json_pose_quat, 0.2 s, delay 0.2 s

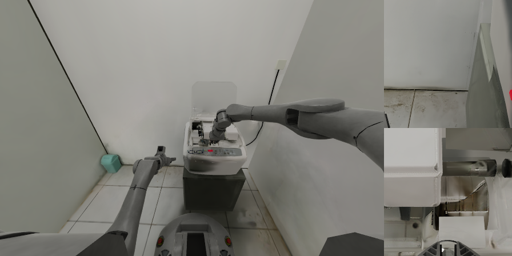R 578 -152 914, 49 -2 -87, -3 -100 1, 12. L 509 214 804, 75 -2 -66, -1 -100 2, 119. Base. Camera -115 25 1452, 86 0 -51, 0 -100 1
{"right": {"position": [0.578, -0.152, 0.914], "rotation": [0.007, 0.967, -0.015, 0.256], "gripper": 0.012}, "left": {"position": [0.509, 0.214, 0.804], "rotation": [0.011, 0.910, -0.003, 0.415], "gripper": 0.119}, "base": [0.000, 0.000, 0.000]}

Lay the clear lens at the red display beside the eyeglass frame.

{"right": {"position": [0.543, -0.136, 0.909], "rotation": [0.009, 0.967, -0.018, 0.254], "gripper": 0.006}}
